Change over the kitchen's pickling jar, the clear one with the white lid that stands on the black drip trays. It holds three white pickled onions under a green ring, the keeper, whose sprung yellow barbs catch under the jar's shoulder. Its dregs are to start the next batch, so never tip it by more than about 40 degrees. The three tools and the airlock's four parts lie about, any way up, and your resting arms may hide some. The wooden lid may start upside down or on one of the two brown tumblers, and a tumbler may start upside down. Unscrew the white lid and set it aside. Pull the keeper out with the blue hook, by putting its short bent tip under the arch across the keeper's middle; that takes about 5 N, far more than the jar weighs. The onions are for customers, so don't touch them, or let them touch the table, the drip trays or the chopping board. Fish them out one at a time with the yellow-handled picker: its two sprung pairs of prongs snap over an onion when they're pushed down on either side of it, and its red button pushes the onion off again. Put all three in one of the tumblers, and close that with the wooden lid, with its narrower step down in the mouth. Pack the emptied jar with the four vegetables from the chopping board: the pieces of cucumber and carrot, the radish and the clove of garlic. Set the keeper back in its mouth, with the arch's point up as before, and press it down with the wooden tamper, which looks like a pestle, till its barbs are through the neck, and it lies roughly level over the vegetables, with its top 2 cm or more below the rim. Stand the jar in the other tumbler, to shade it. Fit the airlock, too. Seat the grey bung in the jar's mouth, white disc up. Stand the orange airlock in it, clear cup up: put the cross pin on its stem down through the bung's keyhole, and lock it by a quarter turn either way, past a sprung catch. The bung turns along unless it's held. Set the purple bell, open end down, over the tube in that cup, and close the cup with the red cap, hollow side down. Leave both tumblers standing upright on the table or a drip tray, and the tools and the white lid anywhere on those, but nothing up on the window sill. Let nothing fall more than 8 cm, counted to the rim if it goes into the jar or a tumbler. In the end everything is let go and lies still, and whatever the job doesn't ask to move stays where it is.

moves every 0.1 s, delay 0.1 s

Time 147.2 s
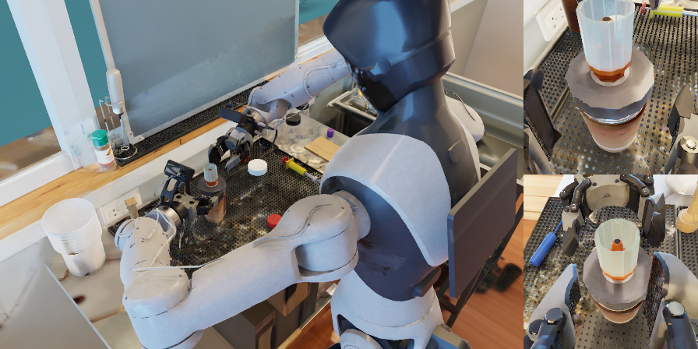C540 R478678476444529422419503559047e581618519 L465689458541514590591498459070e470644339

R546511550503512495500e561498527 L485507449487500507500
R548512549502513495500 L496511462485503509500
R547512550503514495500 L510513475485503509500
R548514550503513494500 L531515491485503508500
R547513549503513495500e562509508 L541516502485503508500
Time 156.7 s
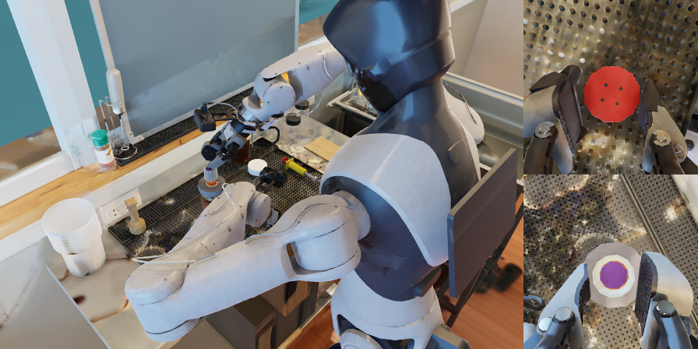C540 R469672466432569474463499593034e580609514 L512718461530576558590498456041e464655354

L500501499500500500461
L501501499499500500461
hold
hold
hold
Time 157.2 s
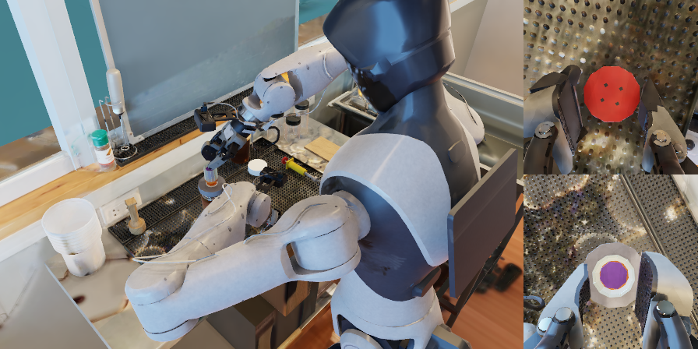C540 R469672466432569474463499593034e581608515 L512718461530576558590498456041e464654354

hold
R508492504500499501540 L500489499
R516485507499499502540 L500477499
R524482519495495509540 L502454507506505503490
R528483526492491516524 L505440512511509505490
R531489537489492519512 L509433518516514508490
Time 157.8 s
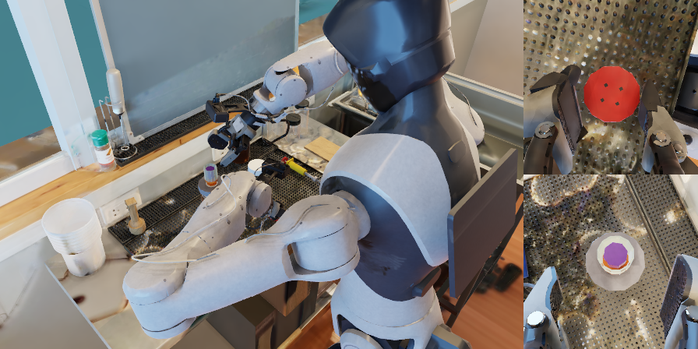C540 R477666471427559464455498589086e592612521 L514704462532574559587502450041e463651354

R532493537487491520500e560545533 L512434520518518510490e497495509
R529495534488492518500e552546525 L505440519515515509490e497498509
R526495531489494515500 L497446517513509506490
R518494521492495511500 L481456513508501503490
R512497517495497508500 L472463509503495500490
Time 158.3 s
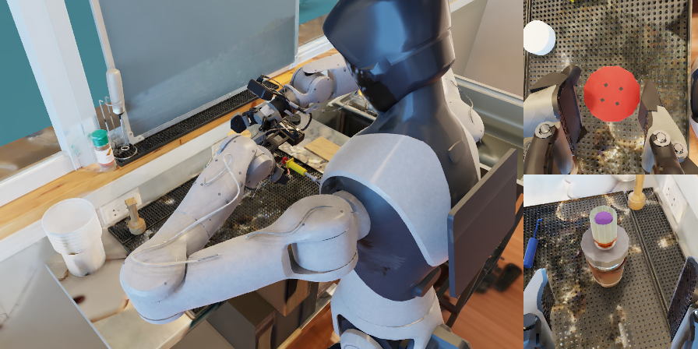C540 R490662485422528444442498581089e614626533 L515677470537565567573524436041e462647355

R506500509498499504500 L457471505498487498490
R502501505 L450477503496483496490
L441483501493479494490
L437486498491476492490
L437488498491476492490e501501499
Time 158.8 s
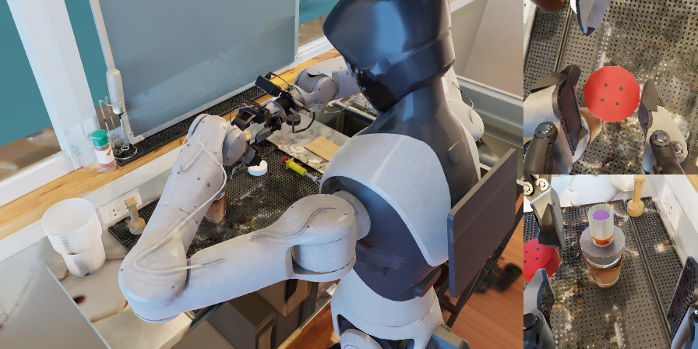C540 R492662487421525443441498581089e617629533 L489669469522570568591510460041e463642352

L441488498492477493490e499503504
L456496500494482494490
L467503500496487495490
L483510500498494497490
L494514500
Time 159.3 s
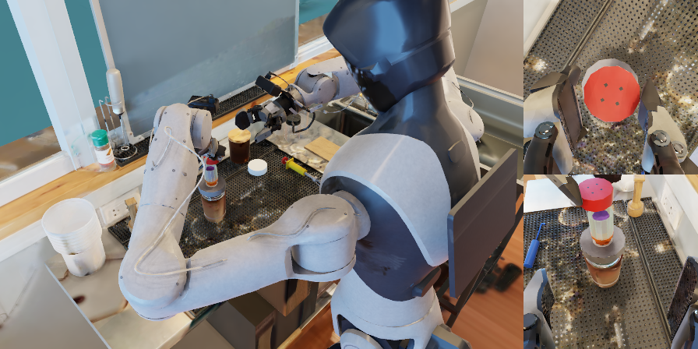C540 R492662487421524443441498581089e617629533 L470668467511576564599498486041e463643353

L499509500
L500502500
L500498501
L500498501
L499498501
L499498501
hold
L499503500
L499507499
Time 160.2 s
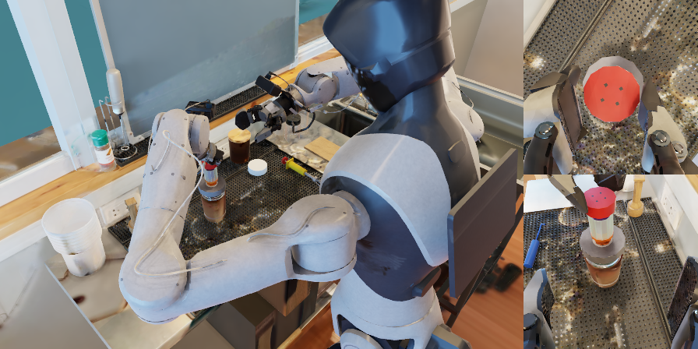C540 R492662487421524443441498581089e617629533 L469671467510576564599498487041e463644352

L499510498
L500510499
L500510500
L501510499
L501507499500500500516
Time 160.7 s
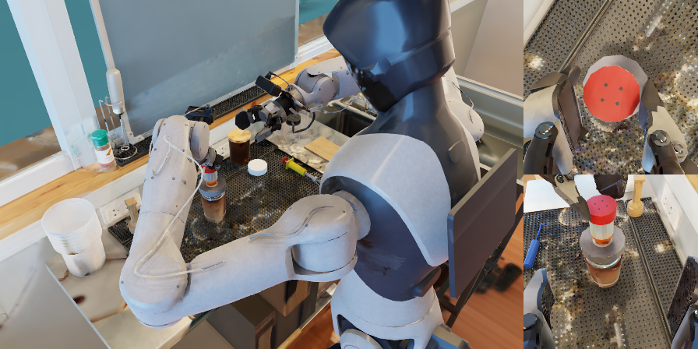C540 R492662487421524443441498581089e617629533 L468675467510576564599498487040e464644351

L500503499500500500516
L500502500500500500514
hold
hold
hold
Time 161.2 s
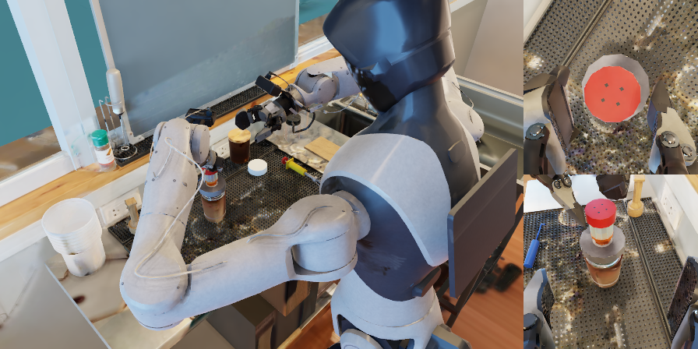C540 R492662487421524443441498581089e617629533 L469677467510576565599498487055e464644350

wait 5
L499489492
L498477485
L495464480
L494460477
L494466481
L495474486
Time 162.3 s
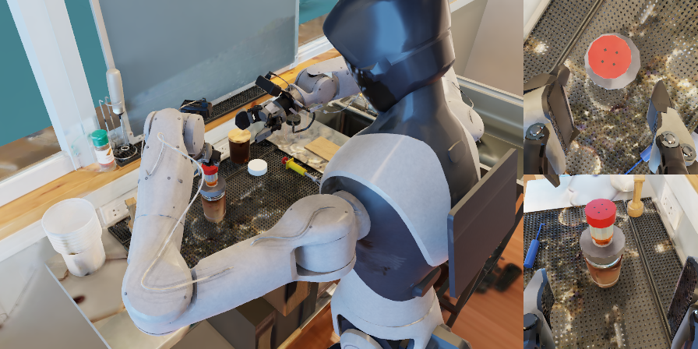C540 R492662487421524443441498581089e617629533 L468664458511576564599497486055e466641345

L498487493
L498494498
hold
hold
hold
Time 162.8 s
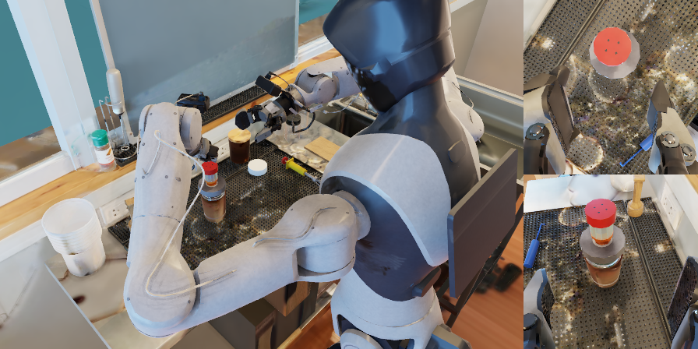C540 R492662487421524443441498581089e617629533 L467660456510576564599498486055e467639343

hold
hold
hold
hold
hold
